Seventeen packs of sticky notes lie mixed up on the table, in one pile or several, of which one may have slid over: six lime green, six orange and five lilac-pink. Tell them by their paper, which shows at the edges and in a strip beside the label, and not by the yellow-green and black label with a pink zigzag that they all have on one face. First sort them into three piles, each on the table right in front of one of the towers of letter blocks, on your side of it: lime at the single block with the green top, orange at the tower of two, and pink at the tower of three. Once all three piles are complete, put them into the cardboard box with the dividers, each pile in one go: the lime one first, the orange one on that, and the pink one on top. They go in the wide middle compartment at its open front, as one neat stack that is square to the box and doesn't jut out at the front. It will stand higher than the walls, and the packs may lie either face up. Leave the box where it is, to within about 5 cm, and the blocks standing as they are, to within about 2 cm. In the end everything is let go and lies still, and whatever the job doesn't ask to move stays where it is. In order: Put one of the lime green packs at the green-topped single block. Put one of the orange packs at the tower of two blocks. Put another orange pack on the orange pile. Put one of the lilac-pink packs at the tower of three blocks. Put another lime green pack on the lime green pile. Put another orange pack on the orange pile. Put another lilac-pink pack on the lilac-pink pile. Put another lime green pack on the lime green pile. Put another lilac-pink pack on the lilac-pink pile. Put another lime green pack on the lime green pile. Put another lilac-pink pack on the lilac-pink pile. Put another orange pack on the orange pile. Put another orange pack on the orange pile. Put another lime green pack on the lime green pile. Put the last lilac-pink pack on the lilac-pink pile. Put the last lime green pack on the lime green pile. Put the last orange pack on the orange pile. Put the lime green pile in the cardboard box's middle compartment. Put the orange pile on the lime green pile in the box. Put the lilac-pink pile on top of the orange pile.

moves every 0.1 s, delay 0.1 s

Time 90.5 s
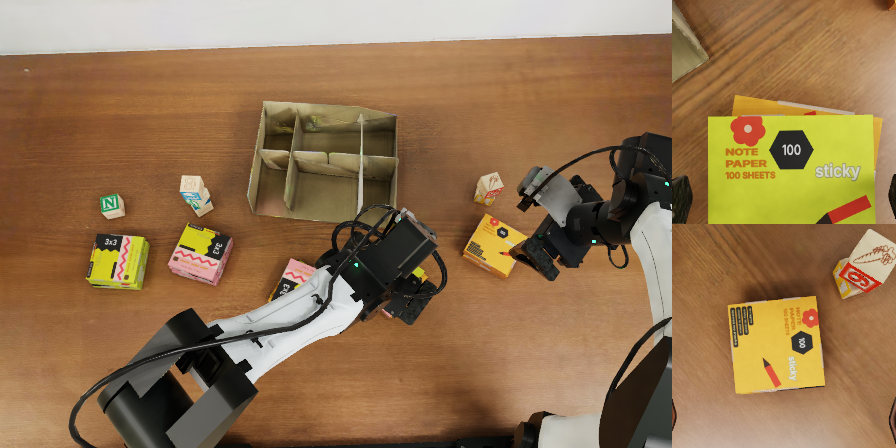C567 R575693330464589528565503576100 L524710318526590535578502438100

L499501499
L499501499
L499501499
L499501499
L499501499
L499501499
L499501499
L499501499
L499501499
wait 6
L499501499500500501468
L499501499500500501468
L503485502502500498485
L507468505503500496491
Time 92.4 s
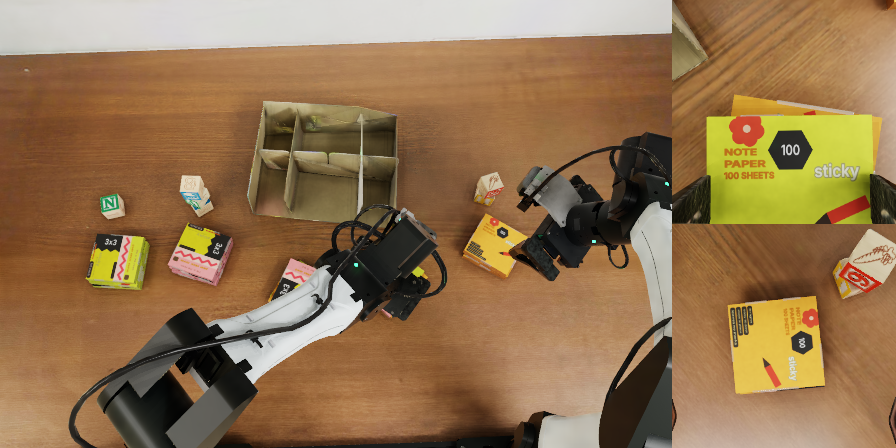C567 R575693330464589528565503576100 L524710318526590535578502438077

L489457505504499496491
L473446505505497495491
L452453508506495495490
L434472504504494497490
L425493503501493500490
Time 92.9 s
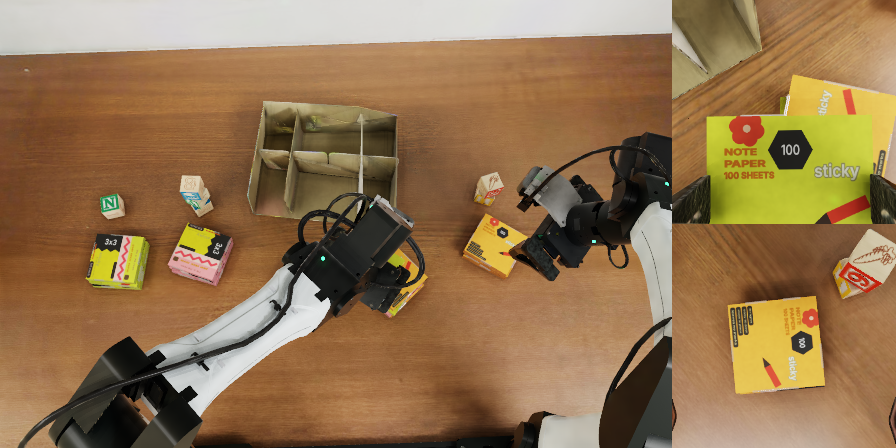C567 R575693330464589528565503576100 L509699319524589539583502444077

L426500503500493501490
L430497506502493500490
L432495507503494499490
L432496507503494499490
L432497507503494499490
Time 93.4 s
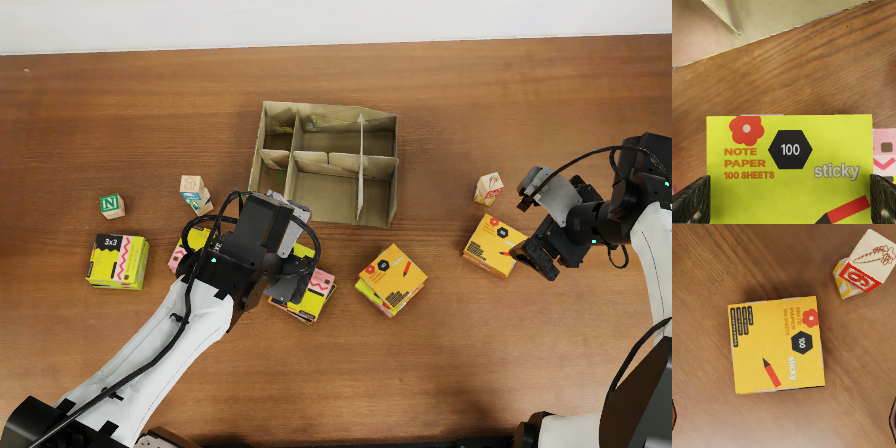C567 R575693330464589528565503576100 L475702321515591540592502461077

L433498507502494499490
L433498508503494499490
L432496509503495499490
L432496508504496500490
L432497510504497500490
